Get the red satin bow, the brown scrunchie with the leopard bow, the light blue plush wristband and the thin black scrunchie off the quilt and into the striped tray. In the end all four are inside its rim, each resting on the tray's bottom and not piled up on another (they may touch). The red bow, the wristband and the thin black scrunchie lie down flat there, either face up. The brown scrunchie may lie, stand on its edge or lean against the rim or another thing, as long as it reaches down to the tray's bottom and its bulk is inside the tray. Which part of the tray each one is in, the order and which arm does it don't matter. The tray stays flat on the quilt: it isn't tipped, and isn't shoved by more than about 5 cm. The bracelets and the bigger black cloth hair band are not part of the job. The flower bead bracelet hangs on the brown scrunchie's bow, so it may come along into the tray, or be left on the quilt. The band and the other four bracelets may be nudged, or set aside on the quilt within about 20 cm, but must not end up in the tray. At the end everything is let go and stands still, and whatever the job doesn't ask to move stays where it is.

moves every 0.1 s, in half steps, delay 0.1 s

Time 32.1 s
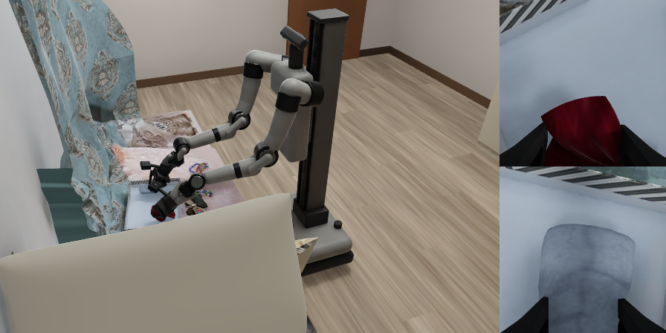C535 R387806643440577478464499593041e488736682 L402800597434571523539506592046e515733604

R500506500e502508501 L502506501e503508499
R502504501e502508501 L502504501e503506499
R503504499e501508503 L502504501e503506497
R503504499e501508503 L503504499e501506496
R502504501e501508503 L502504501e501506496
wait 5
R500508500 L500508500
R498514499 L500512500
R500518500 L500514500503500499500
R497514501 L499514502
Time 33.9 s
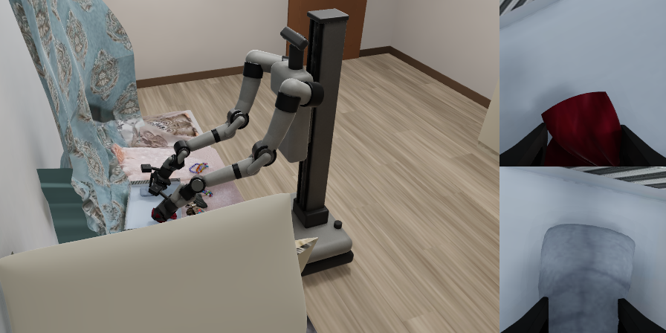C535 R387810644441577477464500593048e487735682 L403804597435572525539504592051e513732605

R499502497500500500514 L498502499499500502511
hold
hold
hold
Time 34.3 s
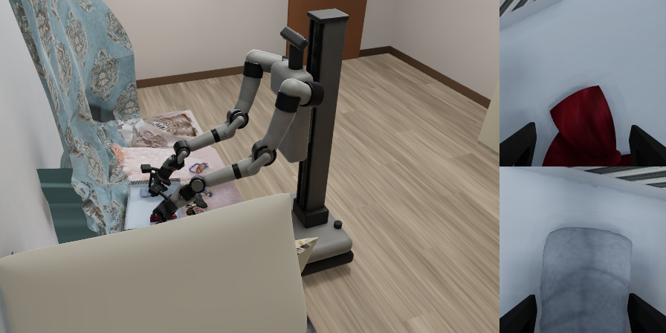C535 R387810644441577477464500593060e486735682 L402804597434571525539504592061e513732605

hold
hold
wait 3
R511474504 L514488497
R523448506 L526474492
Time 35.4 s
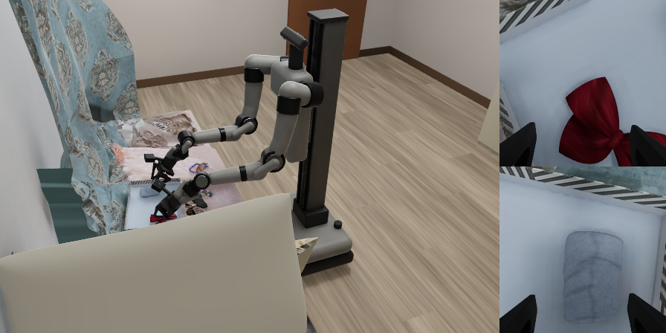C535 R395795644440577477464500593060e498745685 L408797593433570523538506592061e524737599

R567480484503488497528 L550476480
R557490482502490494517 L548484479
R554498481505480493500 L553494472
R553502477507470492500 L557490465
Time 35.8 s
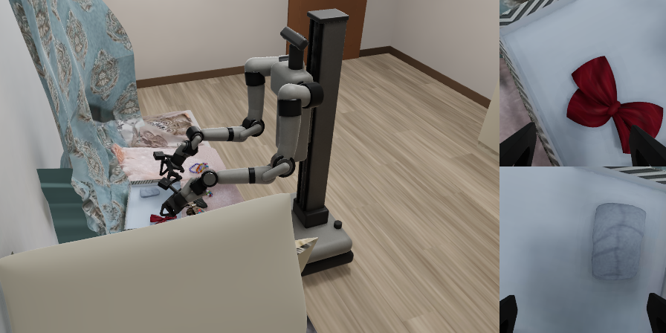C535 R406791640444578474455498590086e504749689 L416791590433570524539506592061e533739594

R539502480505476493500e499506527 L543492469
R540504478506476496500 L541496464502500494500
R546498466508468496500 L545494459505500493500
R542502473506474496500 L536496466502500494500
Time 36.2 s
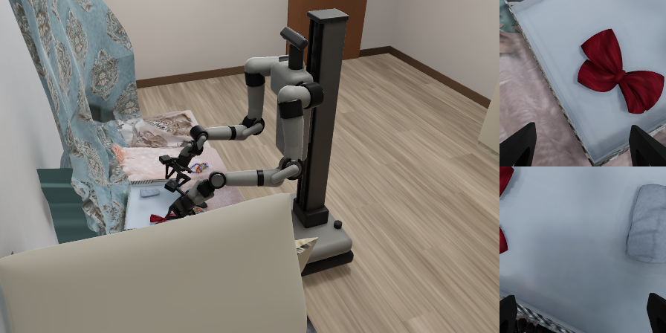C535 R416792633454582466438498578086e504749695 L424789582434571525539504592061e540739590

R537502479506478494500 L536498458500498494500
R550502467507470492500 L540500459502500494500
R544502467505474493500 L533502467
R540504476506476496500 L534500459501498496500
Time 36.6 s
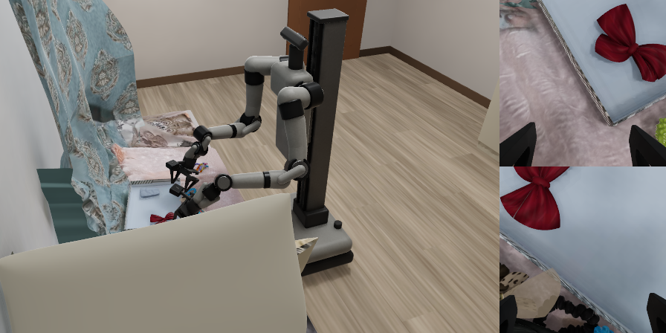C535 R424792627463585462425497566086e500748699 L431788571436573522537505593061e545737586

R552506468509470493500 L538494459504500495500
R548506468505474491500 L531498469
R535506479506478494500 L530496464
R539508480506476494500 L530496470503502497500
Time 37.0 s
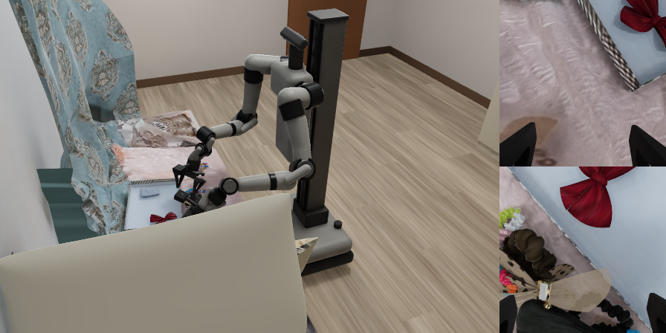C535 R431792621472587460415497553086e496745700 L436787564437574522537503593061e549735582

R550510474507474492500 L532500469
R527508491504486495500 L518498479
R522506493503490497500 L514500486
R527508491504488495500 L517502489503500497500
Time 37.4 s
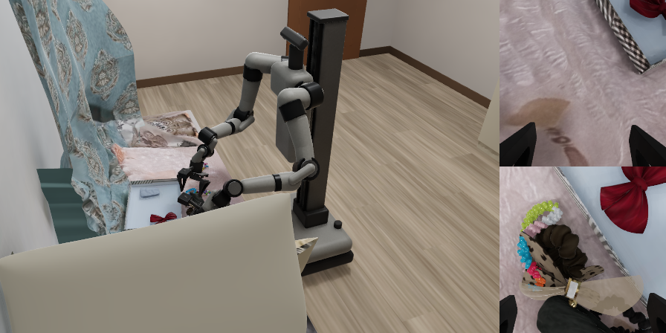C535 R437792617479589459409497542086e492742701 L440786559438575523537502593061e552734581

R529508485504486495500e480484503 L519504483
R521506490504490495500 L516502485
R513506498505492498500 L514504490
R514506497503492497500 L513506492
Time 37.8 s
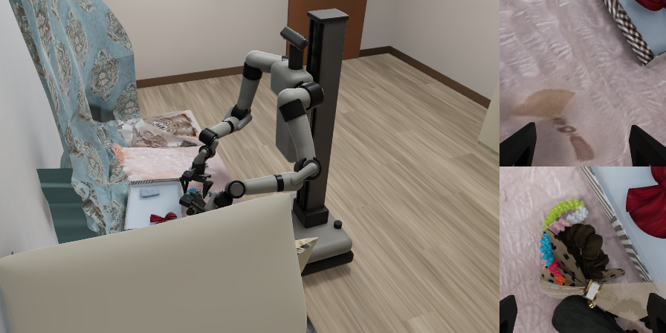C535 R441792614483590460406498535086e489740701 L443785556438576523536502593061e553733580

R521508495501492496500 L512504491
R519508494501492496500 L512502490501500496500
R517508495501492496500 L511502493
R511506498 L507504498
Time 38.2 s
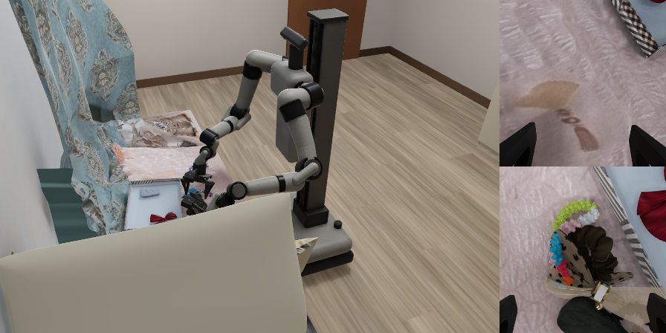C535 R443793613486591460405499530086e488739701 L444786554439576523537502593061e554733579

R508504501 L504504501
R510506502 L503502503
R510506502 L503504503
R510506502 L503504503
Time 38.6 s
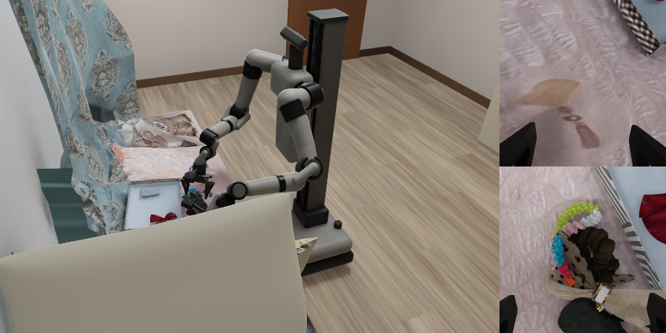C535 R443793613487591460405499530086e488738701 L444786554439576523537501593061e554733579

R506506502 L501502503
R504504501 L502502501
hold
hold
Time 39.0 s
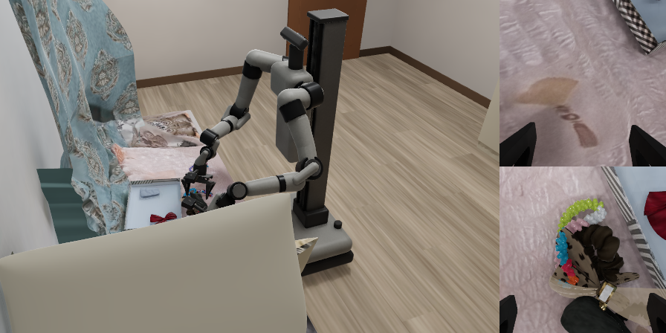C535 R444793613488591460404500529086e487737699 L445786554440576523537501593061e554733579

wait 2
R496530488512496496500
R489556479525492494500
R487538476518492496500
R484520467508494501500
R483536470508496503500
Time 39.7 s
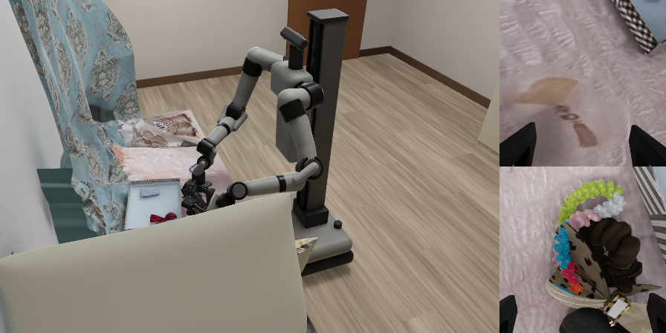C535 R443802610494596472403501525086e484732691 L445786554440576523537501593061e554732579

R492548480506498502500
R499540480
R497530484
R500526487
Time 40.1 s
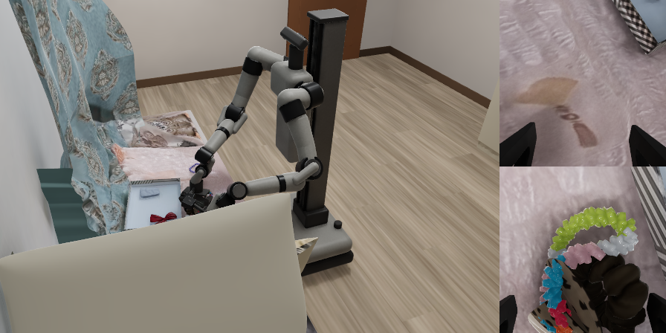C535 R442811607494597475403500524086e484730684 L445786554440576523537501593061e554732579

R503522486
R502520488
R498512493
R496504494
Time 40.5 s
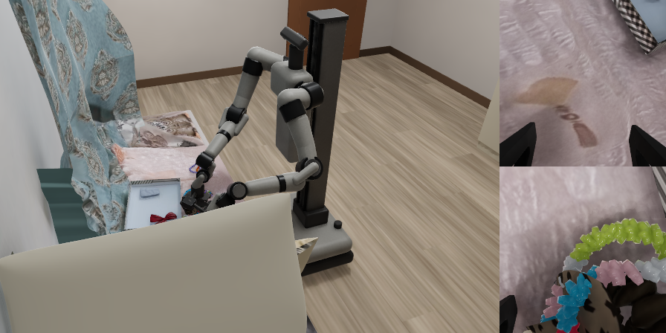C535 R443815606494596474403501524086e485730681 L445786554440576523537501593061e554732579

R492500497499500502495
R494500498499500502495
R494500498501500503495
R494500500501502503494
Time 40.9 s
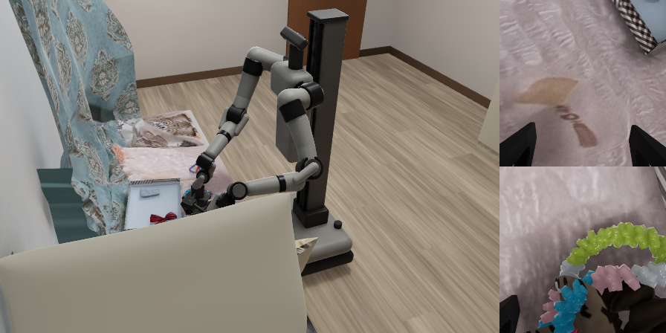C535 R443815605494596474403500524081e485730680 L445786554440576523537501593061e554732579

R496500499499502502495
R496500501499500502494
R499502502500500500494
R499500497500500500494
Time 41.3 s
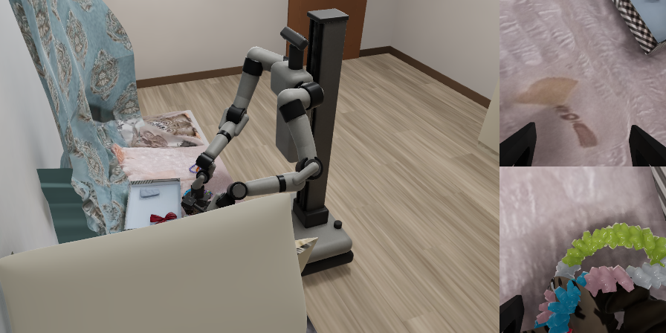C535 R443815605494596474403500524074e485730680 L445786554440576523537501593061e554732579

R498500499500500500494
R498502499500500500494
R500502500500500500494
R500502500500500500494
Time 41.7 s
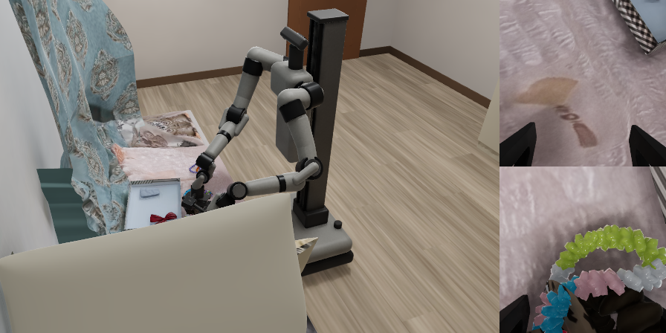C535 R443815605494596474403500524068e485730680 L445786554440576523537501593061e554732579

R500502500500500500494
R500502500500500500494
R500502500500500500494
R500502500500500500495
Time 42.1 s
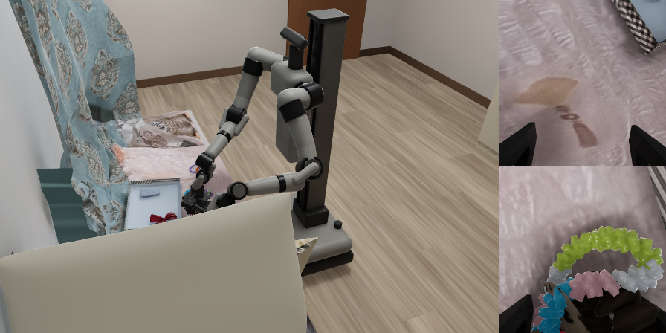C535 R443815605493596474403500524064e485730680 L445786554440576523537501593061e554732579

R500502500500500500495
R500486500500500500507
R500472500
R502458501500494500500
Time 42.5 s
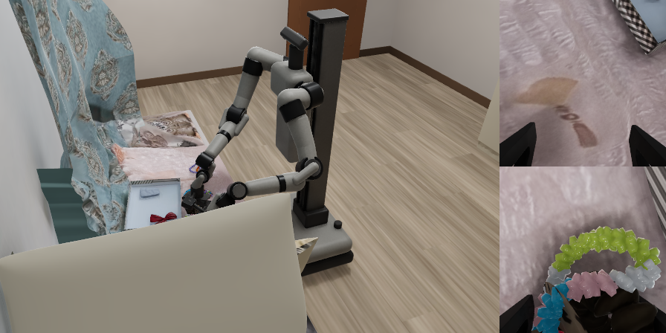C535 R443812605493596474403499524063e485730681 L445786554440576523537501593061e554732579

R504454501501490498500
R499436502501482498507
R499422502500476500500
R497450503500484500500
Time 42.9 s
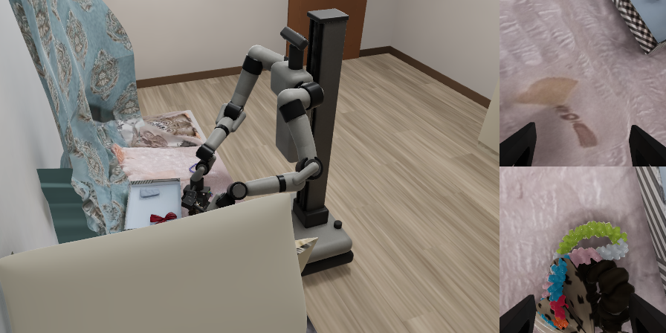C535 R444800604497596473401500512060e481727685 L445786554440576523537501593061e554732579

R495484507500496500507
R504506508
R509514510
R508506503501500496507
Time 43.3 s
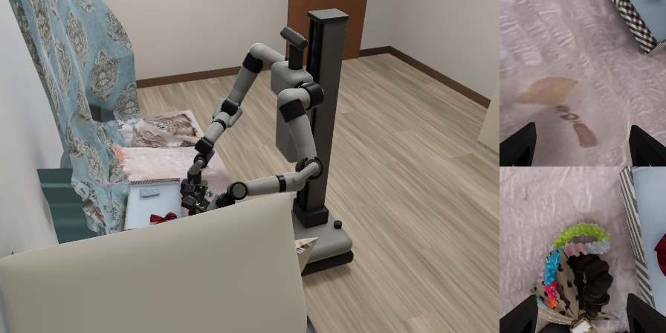C535 R441797605495596473401498510059e479724687 L445786554440576523537501593061e554732579

R506504500
R506504500
R504504501501500498507
hold
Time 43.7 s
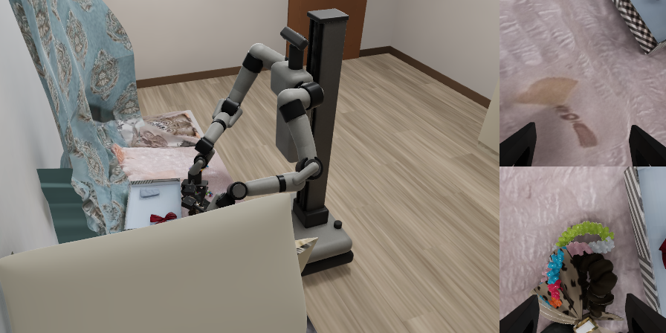C535 R442797605496596473401499510056e479724687 L445786554440576523537501593061e554732579

hold
R502504501500500500507
hold
hold
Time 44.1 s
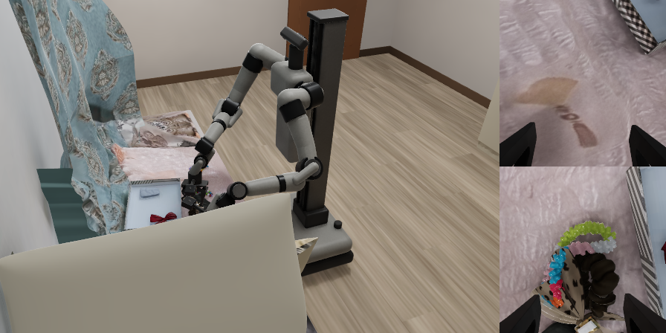C535 R443797605497596473400499510053e479724687 L445786554440576523537501593061e554732579

R499500497500500500507
hold
hold
R500502500500500500507
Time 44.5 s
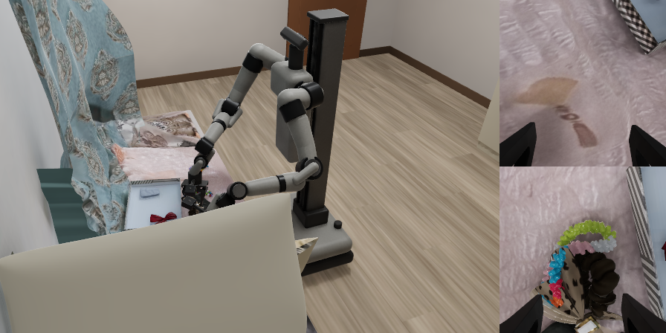C535 R442797605497596473401499510052e479724687 L445786554440576523537501593061e554732579

hold
hold
hold
hold
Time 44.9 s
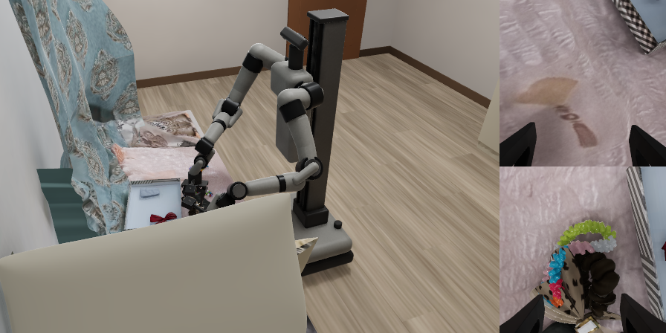C535 R443797605497596473401499510050e479725687 L445786554440576523537501593061e554732579

R502516505500500500535
R505530510500502500535
R503542514499502502524
R501546515499502502506
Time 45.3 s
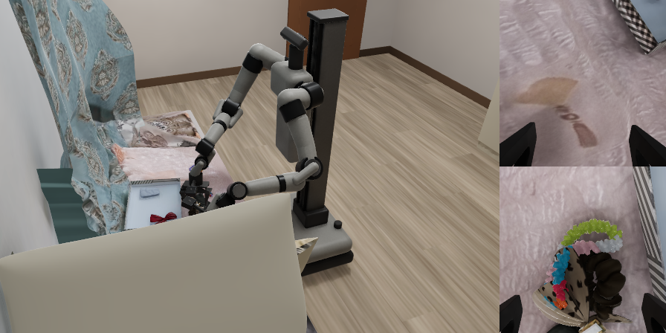C535 R445801606498596473401501510082e480726687 L445786554440576523537501593061e554732579

R495546513
R488542509
R490534503
R495522490
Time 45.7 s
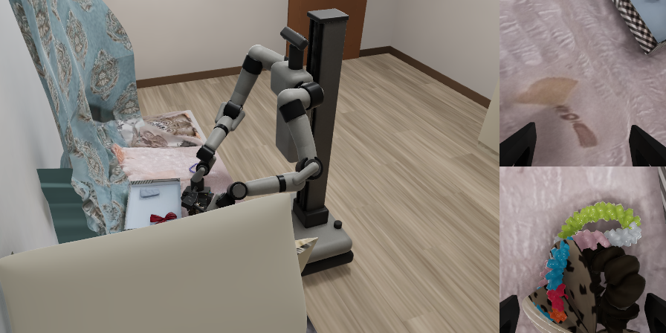C535 R445809608498597474401501511083e482728687 L445786554440576523537501593061e554732579

R491516488
R492516493
R493514495
R493514495
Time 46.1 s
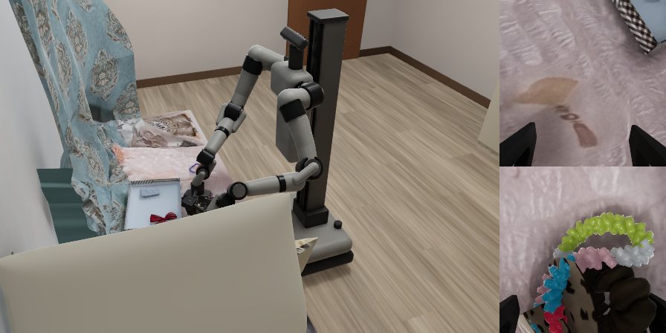C535 R445812607498596474401501511083e483728684 L445786554440576523537501593061e554732579

R491514497
R491512497
R492508497
R492504497
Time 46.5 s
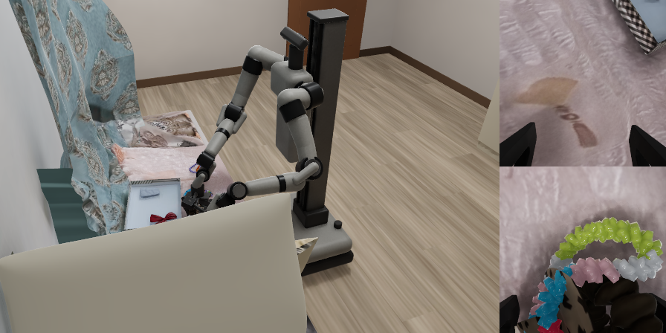C535 R445815606498596474401501511083e483728683 L445786554440576523537501593061e554732579

R492500499501500504495
R491500501501500504495
R491500501501500504495
R492500499499500504494
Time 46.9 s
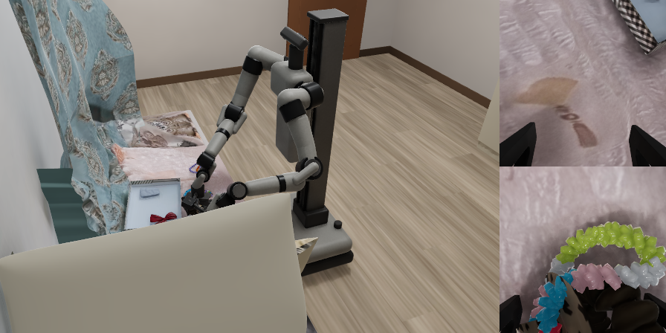C535 R444815606498596474401501511079e483728683 L445786554440576523537501593061e554732579

R494500500499500502495
R496502501499500502494
R498502499499500502494
R498502499500500500494
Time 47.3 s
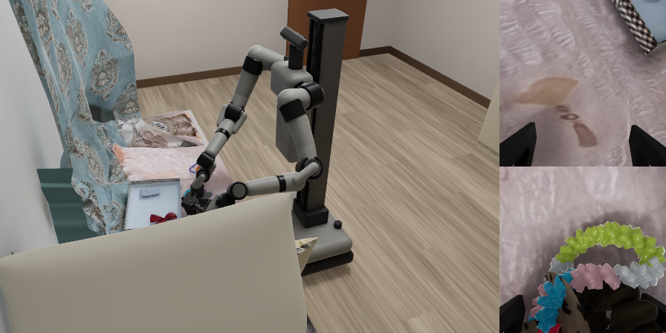C535 R444815606497596474401499511072e483728683 L445786554440576523537501593061e554732579

R500502500500500500494
R500500500500500500495
R500502500500500500494
R500502500500500500494
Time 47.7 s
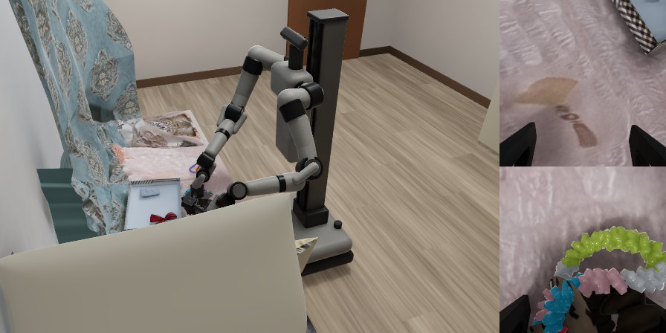C535 R443814606496596473401499511068e483729683 L445786554440576523537501593061e554732579

R502502501500500500494
R502502501500500500494
R502504501500500500494
R501504503500500500494
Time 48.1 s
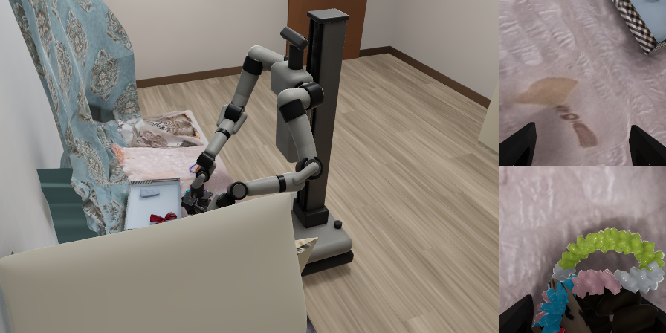C535 R443814605496596473401499511063e483728683 L445786554440576523537501593061e554732579

R501504503501500498494
R501504503501500498494
R501504503500500500494
R501504503500500500494
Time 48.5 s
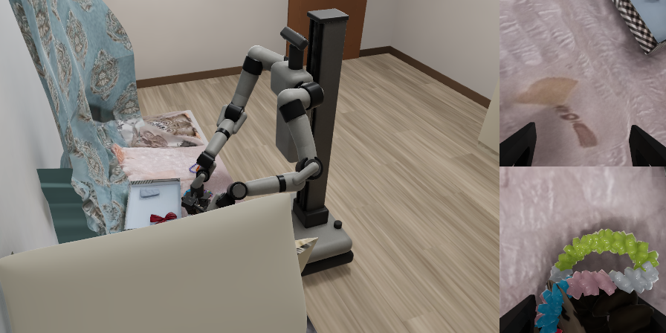C535 R443814605496596473401499511059e483728683 L445786554440576523537501593061e554732579

R501504503501500498495
R501506504503500499507
R501504503
R501504503
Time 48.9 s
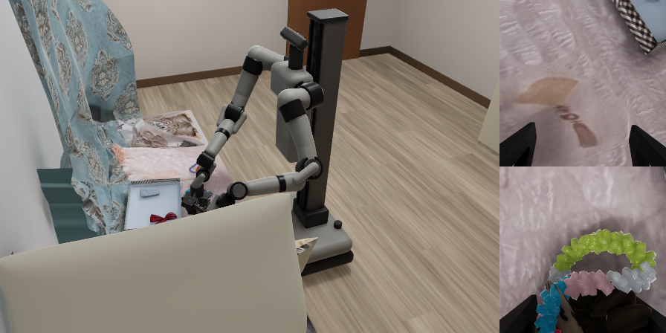C535 R443814605496596473401499511058e483728683 L445786554440576523537501593061e554732579

R499504502
R500504500
R499504502
R501504503
hold
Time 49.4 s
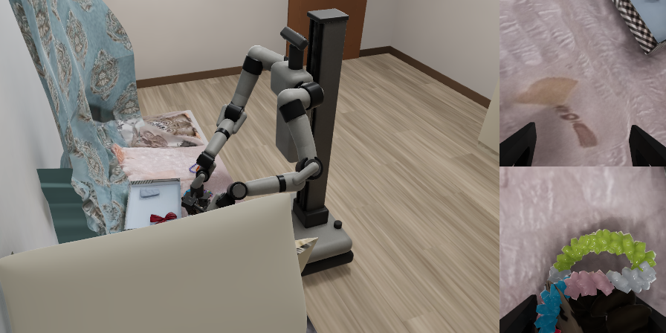C535 R443814605496596473401499511058e483728683 L445786554440576523537501593061e554732579

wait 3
R500488500
R499474502
R499456502500496500500
R498442493496490501500
R495420485495482502500
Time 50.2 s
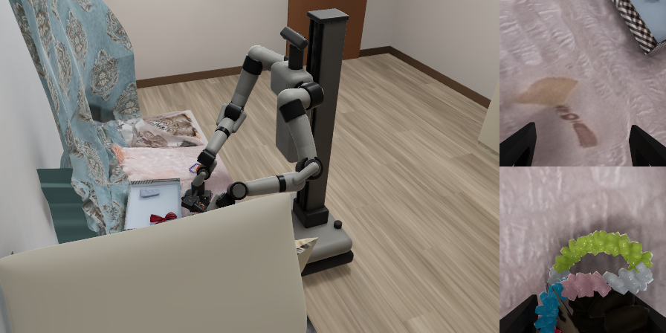C535 R445810608498597475400500508058e481727686 L445786554440576523537501593061e554732579

R492406487495476502500
R493436489497484501500
R492468493497494501500
R498488493
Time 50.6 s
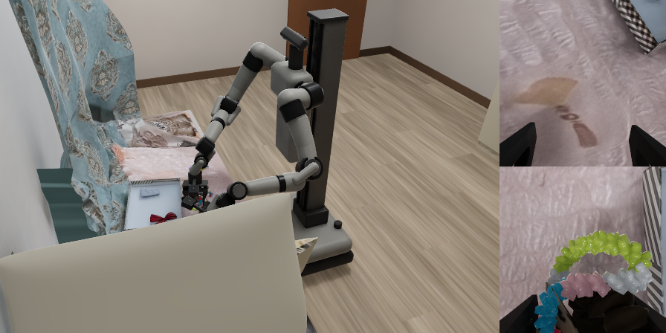C535 R442798607499596473400498497057e477722690 L445786554440576523537501593061e554732579

R506496494
R506494489
R507492488
R503494491
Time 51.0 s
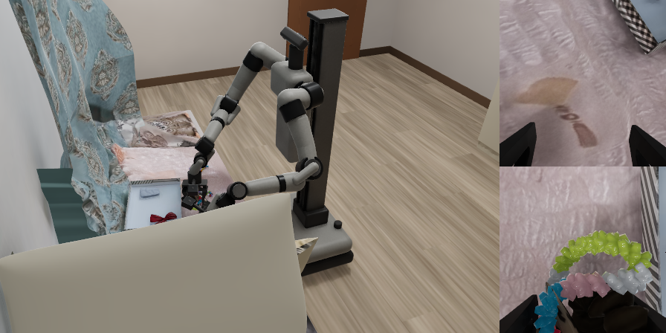C535 R443798607500596473400499498057e477722690 L445786554440576523537501593061e554732579

R502496494
R502496494
R501498496
hold
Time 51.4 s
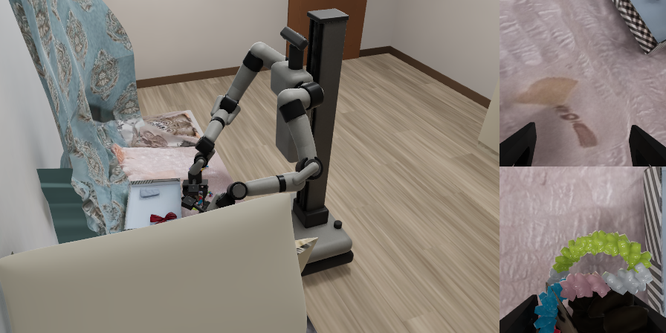C535 R443798607500596473400499497057e476722691 L445786554440576523537501593061e554732579

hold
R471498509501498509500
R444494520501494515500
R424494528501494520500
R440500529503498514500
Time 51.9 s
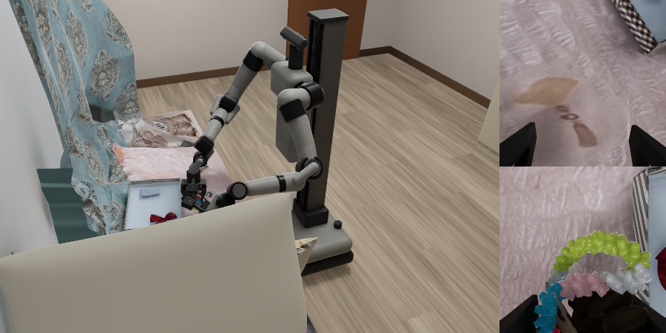C535 R437796607495596472400493493057e475721691 L445786554440576523537501593061e554732579

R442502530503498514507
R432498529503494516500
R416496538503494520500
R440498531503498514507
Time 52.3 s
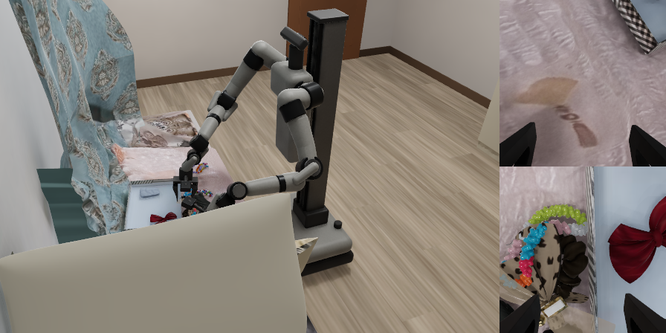C535 R427795611487595472402484489055e474718693 L445786554440576523537501593061e554732579

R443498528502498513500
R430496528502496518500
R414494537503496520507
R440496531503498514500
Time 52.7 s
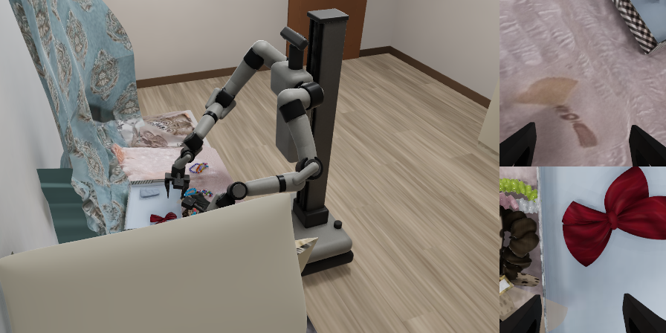C535 R416794615480594472404475486053e472716694 L445786554440576523537501593061e554732579

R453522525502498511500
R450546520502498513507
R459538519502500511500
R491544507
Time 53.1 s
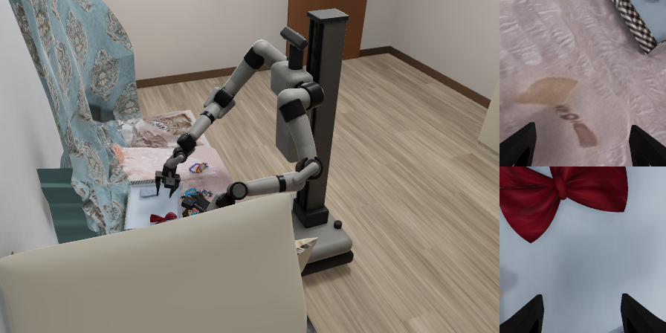C535 R406799621473592473406468485050e472716692 L445786554440576523537501593061e554732579

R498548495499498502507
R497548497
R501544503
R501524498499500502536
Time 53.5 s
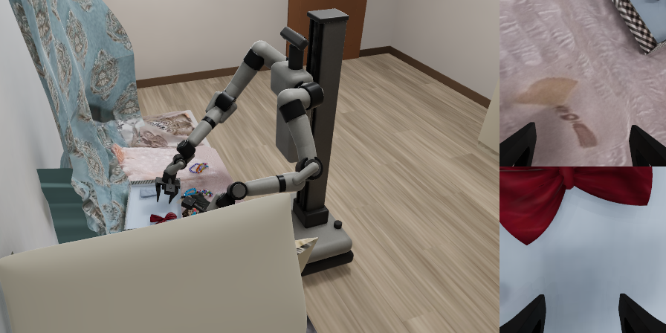C535 R406807620473592473407468484048e474717687 L445786554440576523537501593061e554732579

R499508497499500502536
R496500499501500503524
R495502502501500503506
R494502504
